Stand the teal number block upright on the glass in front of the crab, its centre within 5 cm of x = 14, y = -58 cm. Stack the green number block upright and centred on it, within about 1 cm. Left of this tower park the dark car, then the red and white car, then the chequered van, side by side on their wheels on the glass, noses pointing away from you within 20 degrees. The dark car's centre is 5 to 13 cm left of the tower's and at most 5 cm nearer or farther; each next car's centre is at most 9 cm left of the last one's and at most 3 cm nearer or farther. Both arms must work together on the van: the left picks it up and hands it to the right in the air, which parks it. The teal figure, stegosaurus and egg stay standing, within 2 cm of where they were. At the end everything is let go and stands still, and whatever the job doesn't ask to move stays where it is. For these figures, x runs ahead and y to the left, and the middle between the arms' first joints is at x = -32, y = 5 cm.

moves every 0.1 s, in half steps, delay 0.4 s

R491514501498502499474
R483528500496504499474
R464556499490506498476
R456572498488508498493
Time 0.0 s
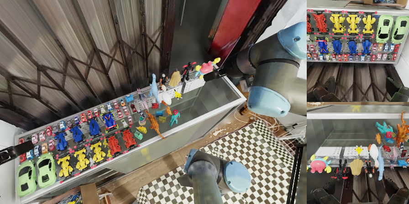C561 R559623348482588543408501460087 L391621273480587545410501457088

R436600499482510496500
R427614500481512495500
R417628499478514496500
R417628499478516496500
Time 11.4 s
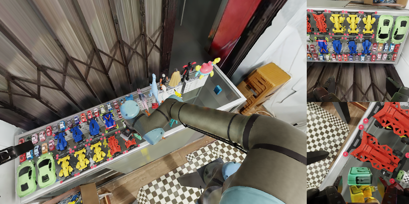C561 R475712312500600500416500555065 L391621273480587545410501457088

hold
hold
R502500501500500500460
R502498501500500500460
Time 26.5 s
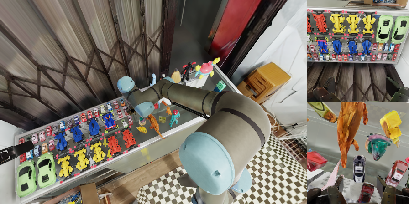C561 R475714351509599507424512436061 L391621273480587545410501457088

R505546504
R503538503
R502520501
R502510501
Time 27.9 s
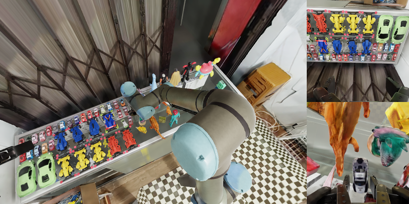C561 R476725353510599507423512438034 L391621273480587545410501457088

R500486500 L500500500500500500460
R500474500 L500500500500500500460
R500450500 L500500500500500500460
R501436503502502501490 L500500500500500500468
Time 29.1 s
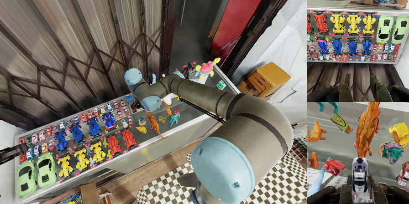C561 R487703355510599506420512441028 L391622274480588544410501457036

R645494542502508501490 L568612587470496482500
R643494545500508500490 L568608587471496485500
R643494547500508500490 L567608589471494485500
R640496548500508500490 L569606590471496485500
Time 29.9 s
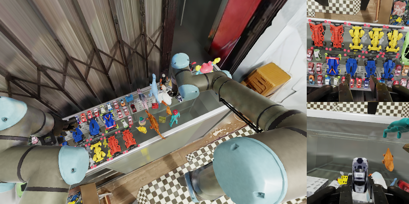C561 R539696368511599505414512450028 L411655300494599516412502452036

R628556546500508500490 L568608587471494485500
R624566545500508500490 L568608587471496485500
R594570533 L568608585472496483500
R572566525500504500490 L568608585472496483500
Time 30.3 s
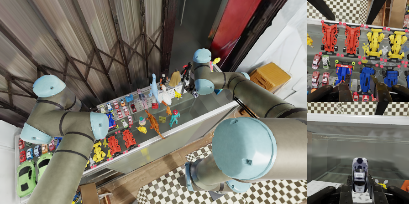C561 R564699377511599505412512454028 L423674316504600498414503449036

R536554513 L566602576473494486500
R519546507 L561594566474496488500
R502526501 L544574531482498491500
R500510500 L529560507488498493500
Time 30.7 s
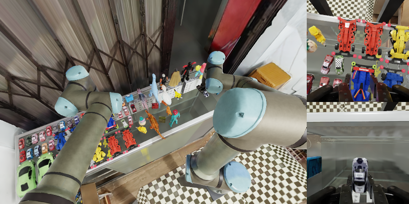C561 R584711385511599505410512458028 L435694332514597481416502446036

L512532492
L505516498
hold
hold
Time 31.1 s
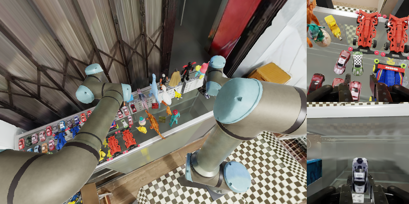C561 R588718386511599505410512459028 L445709342522592468417500444036

R500508500 L505516493
R500516500 L509530488
R500526500 L513546483
R500528500 L515552482
R500526500 L513548483
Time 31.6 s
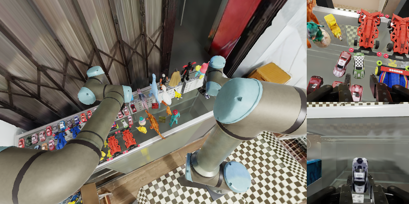C561 R588718386511599505410512459028 L446713341523591466418500443036

R500522500 L512540485
R501514498 L505520491
R501508498 L504510495
hold
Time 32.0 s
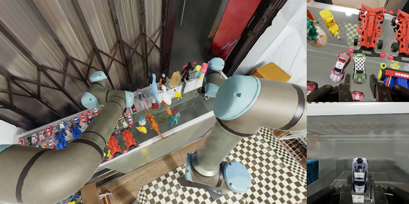C561 R588722386511599505410512459028 L448720338523591466418500443036

hold
hold
R500500500500502500520 L500500500500500500464
R500500500500502500520 L500500500500500500464
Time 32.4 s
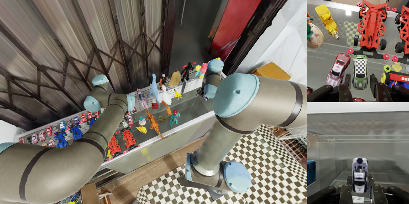C561 R588724386511599505410512459028 L449724337523591466418500443036

R500500500500502500520 L500500500500500500467
R500500500500500500512 L500500500500500500475
L500500500500500500475
L500500500500500500475
R500482500500500500493 L500486500
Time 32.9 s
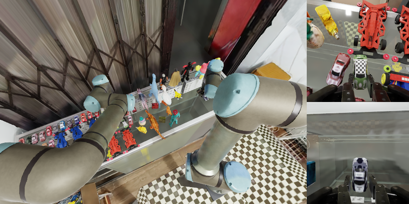C561 R588724386511599505409512459048 L449724337523591466418500443026

R500466500500500500493 L500472500
R486434497500502500494 L500442500
R473418492 L501424503
R431408478499504502500 L494398498502490501490
R404414466499504504500 L488386493502480501490
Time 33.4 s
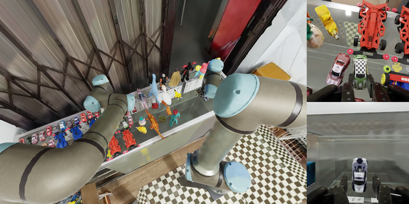C561 R588722386511599505410512459041 L449722336523591466418499443026

R371438456499506504500 L449408470500470500490
R363458451 L415440453501468498490
R355478448501504503500 L390474435500466500490
R356484446500504504500 L390482435502466501490
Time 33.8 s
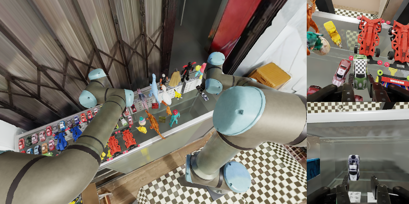C561 R578707382510599503409511461041 L448706336524591467421499439026

R355492448500506504500 L390490435500466500490
R353494447499506504500 L390490435500468500490
R353494447 L398490440500470500490
R356496446499504504500 L407492446502474501490
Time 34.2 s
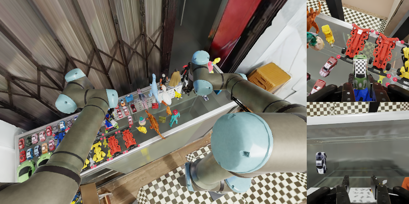C561 R553702373508600503407509464041 L431699326531591473435499424026

R356498446499504504500 L429494461502480501490
R355498448499506504500 L447494470500484500490
R353500447499506504500 L475496486500492500490
R353500447499506504500 L488496493
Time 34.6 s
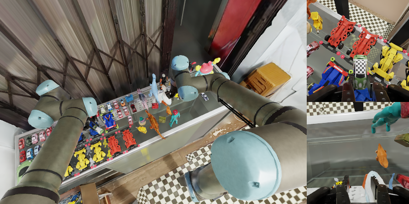C561 R530701365507600502406507466041 L415698316535591479449499414026

R354504445499504504500 L500498500
R354504445499504504500
R356514446
R355518448499506504500
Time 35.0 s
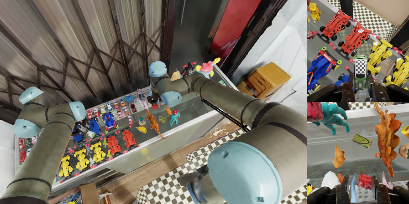C561 R503701355504600501405505469041 L406697311537591482457500410026

R376540454
R395554461499506504500
R440562477
R468556488
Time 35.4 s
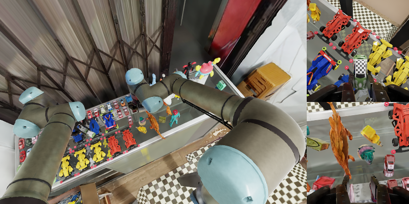C561 R477702345502600500404502472041 L406697311537591482457500410026

R494532498
R497514497
hold
hold
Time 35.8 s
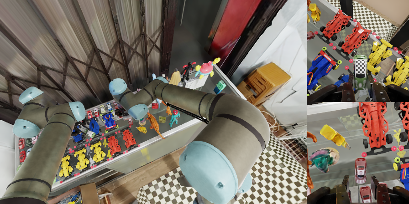C561 R461711340501600500403501474041 L406697311536591482457500410026

R498514499
R498528499500502500500
R498546499
R499552497
R501548498
R501540498
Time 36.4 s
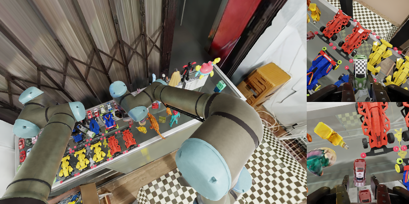C561 R460716339501600500403501475041 L406697311536591482457500410026

R500522500
R500510500
hold
hold
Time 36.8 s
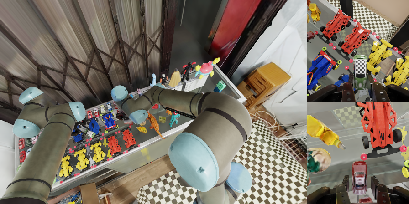C561 R460724339501600500403501475041 L406697311536591482457500410026

R500500500500502500460
R500500500500502500460
R500500500500502500461
R500500500500500500472
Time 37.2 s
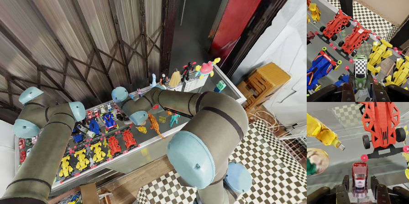C561 R460726339501600500403501475041 L406697311536591482457500410026

R500500500500500500472
R500500500500500500472
R500486500
R500474500
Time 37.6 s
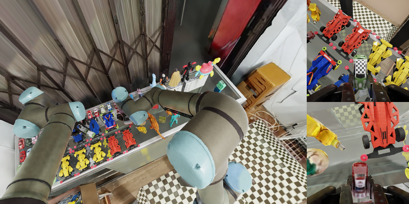C561 R460726339501600500403501476028 L406697311536591482457500410026

R500448500
R501434503
R517400506501496503490
R532380512
R567376525502494501490
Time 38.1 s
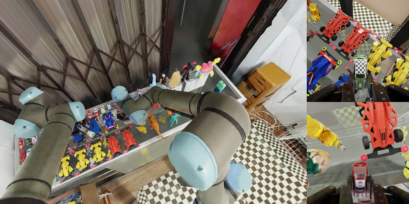C561 R460723339501600499403501476028 L406697311536591482457500410026

R592392534500496500490
R622424544500494500490
R634446546
R644472548500494500490 L511502506500496500490
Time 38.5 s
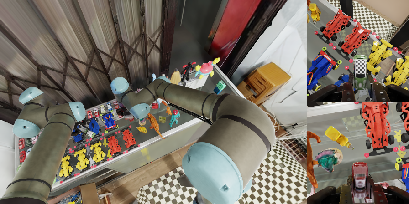C561 R464706340500600500403500474028 L406697311536591482457500410026

R646482549 L523502513500492500490
R646496549500494500490 L545504523500486500490
R646500549502494501490 L557506530500482500490
R644510550502494501490 L583508542500476500490
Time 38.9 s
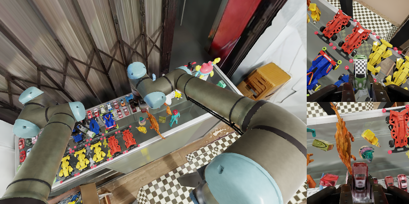C561 R485693348500600499404500471028 L406697311536591482457500410026

R644514548502494501490 L598510552500470500490
R644526548 L609510558501468498490
R644532548500494500490 L609512558501466498490
R638544548 L609514556498468499490
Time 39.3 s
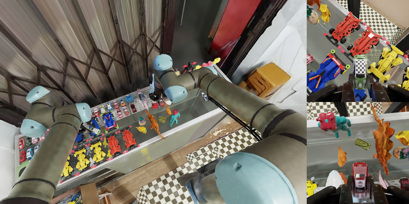C561 R515692357500600500406500467028 L416698317538592486467500406026

R634554546500494500490 L609514556498466499490
R631568543 L598512552498470499490
R629574542500494500490 L588512546500474500490
R616580537 L564510535500482500490
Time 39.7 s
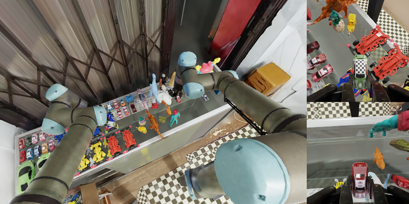C561 R541698366500600500407500464028 L436700327540591495487500401025

R605582533500494500490 L548508526500486500490
R571574522 L523506513498492499490
R544564514 L511504504
R514548503
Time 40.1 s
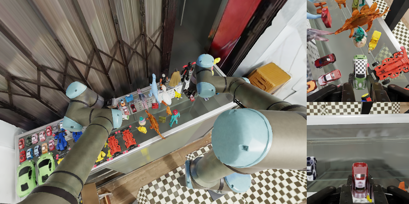C561 R561708373500600500408500461028 L451701335541591501502500400025

R506540500
R501522498
R500510500
hold
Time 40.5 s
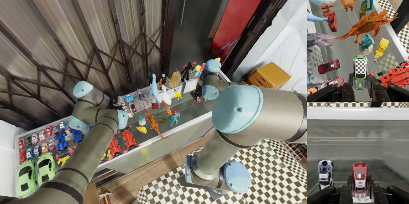C561 R573721377500600500409500459028 L455702338541591503507500400025

hold
hold
R502500501500498500518
R502500501500498500518
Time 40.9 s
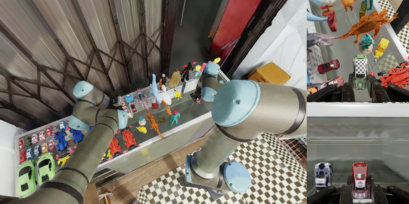C561 R573725377500600500409500459028 L455702337541591502507500400025

R502500501500500500518
R500498500500500500510
R500482500
R498466499500496500500
R471452491504488506500
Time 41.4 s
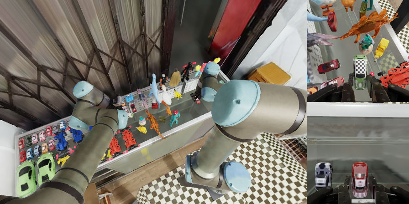C561 R574725377500600500409500459041 L455702338541591502507500400025

R445450481505478508500
R402448465508466514500
R380448455510460514500
R363448449511456517500
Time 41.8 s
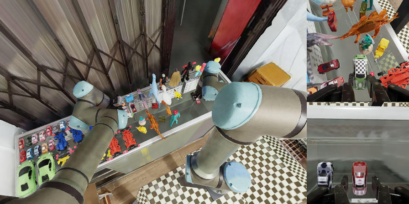C561 R573721377499600500410499457046 L455702338541591502507500400025

R363448449511456517500
R363448449511456517500
R364448447510456519500
R364448447510456519500
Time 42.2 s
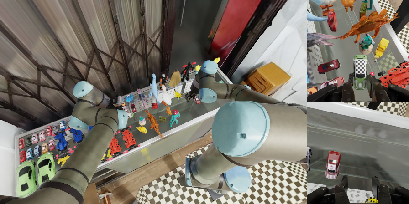C561 R556713371491600504420495440046 L455702338541591502507500400025

R364448447510456519500
R364446447513456518500
R364446447511456517500
R363448449511456517500
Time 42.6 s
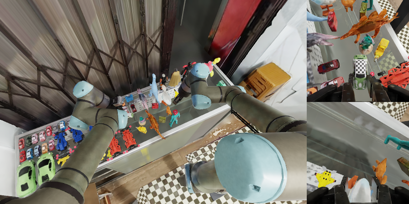C561 R528702360477597506443491418046 L455702338541591502507500400025

R363450449511456517500
R361454448513456518500
R361458448511456517500
R374484455509460516500
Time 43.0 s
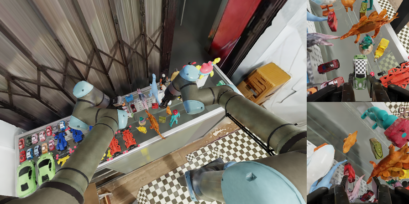C561 R507694352466594505465492407046 L455702338541591502507500400025

R387508460508464514500
R424532476507476511500
R447538487504486506500
R480528497
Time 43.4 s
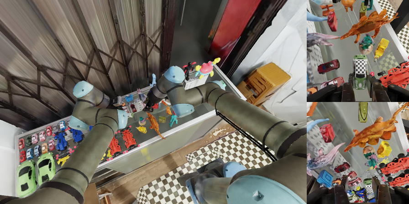C561 R482686343456590500492496400046 L455702338541591502507500400025

R491512496
hold
hold
hold
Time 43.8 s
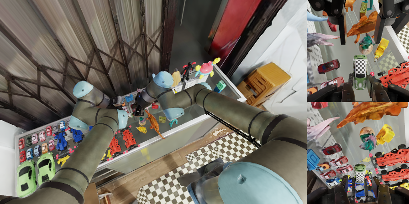C561 R469691339450587497506500400046 L455702338541591502507500400025

hold
R494512498
R486528497
R476546495
R472552496
R474546496
R478538496
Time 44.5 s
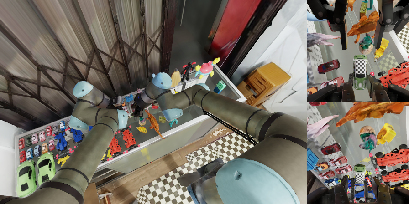C561 R468693338450587497507500400046 L455702338541591502507500400025

R488522498
R494510498
hold
hold
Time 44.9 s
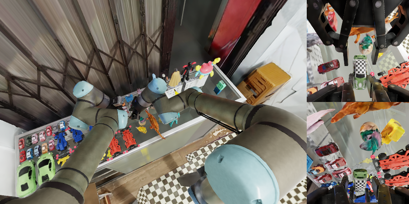C561 R463701338450587497507500400046 L455702338541591502507500400025

R501502498500498500460
R501502498500498500460
R501502498500500500460
R500500500500500500471
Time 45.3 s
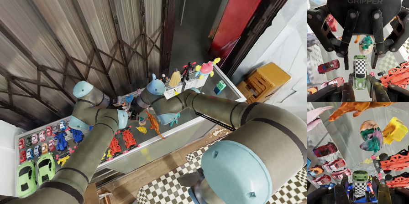C561 R462703338450587497507500400046 L455702338541591502507500400025

R500500500500500500471
R500500500500500500471
hold
hold
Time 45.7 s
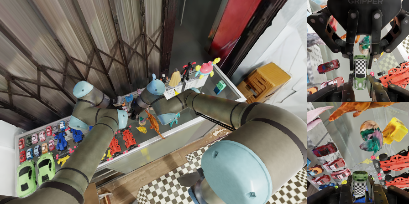C561 R462703338450587496507500400029 L455702337541591502507499400025

hold
hold
L500500500502500501519
L500500500502500501519
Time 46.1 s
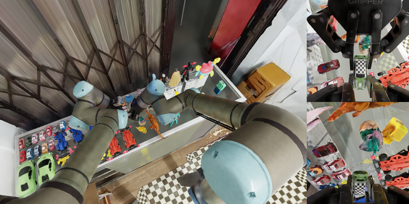C561 R462703338450587497507500400029 L455702337541591502507499400025

L500500500500500500519
L503498499498500499510
R510496502 L492486499
R519492501 L479478499
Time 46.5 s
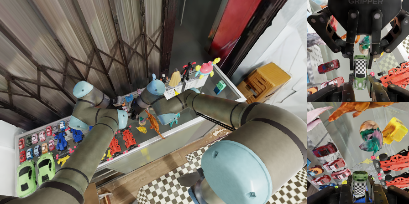C561 R462703338450587497507500400029 L455702338541591503507500400030

R523484502 L458460497
R518478503500504500490 L446450497
R519468507500508500490 L427446496
R524462509500514500490 L419450495
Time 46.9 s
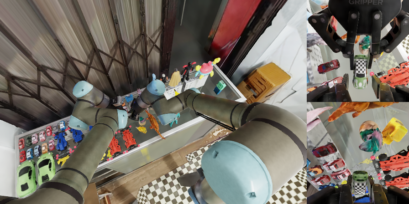C561 R463703338450587496507500400029 L455701337541591502507499400044

R555460519500522500490 L415456494
R582462526500530500490 L417458494
R617470540500540500490 L433464496
R633478544500544500490 L446470497
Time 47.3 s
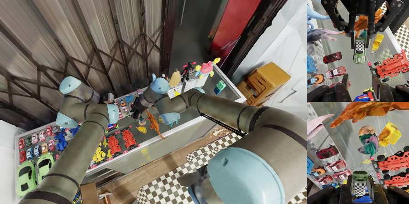C561 R467698338450587498504500400029 L444693337541591502507499400044

R646486549500546500490 L473484498
R646490549502546501490 L487492500
R646494549500546500490
R647496547500546500490
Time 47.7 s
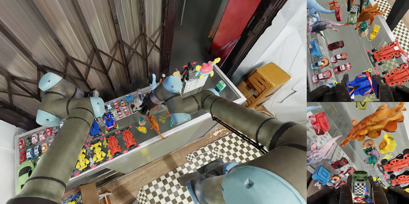C561 R482693343451587507485500401029 L430686336541591502507499400044

R647502547500546500490
R647510547501546498490
R645526546501548498490
R641538545500546500490
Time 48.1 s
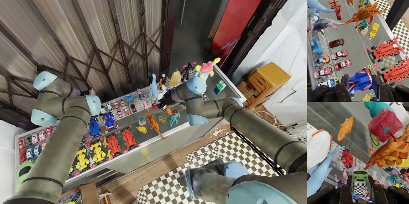C561 R509691352455587521457500410029 L428684336541591502507499400044

R628566540502546501490
R616586537500546500490
R594604529500544500490
R581606524500542500490
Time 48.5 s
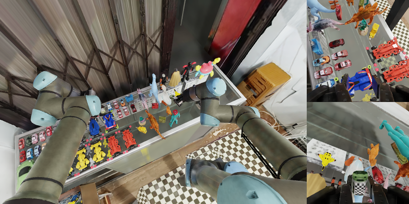C561 R535694360463587533433500426029 L428684336541591502507500400044

R548592514500532500490
R529574507500524500490
R507550503500510500490
R503540499
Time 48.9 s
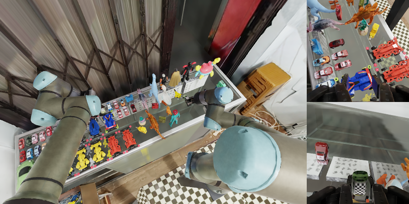C561 R556712367475587544414500450029 L428684336541591502507500400044

R500520500
R500510500
hold
hold
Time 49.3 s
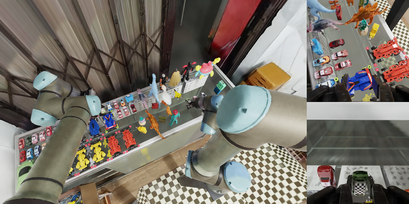C561 R560723368480587546409501459029 L428684336541591502507500400044

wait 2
R502498501500502500515
R502498501500502500515
R500498500500500500515
R500498500500500500508
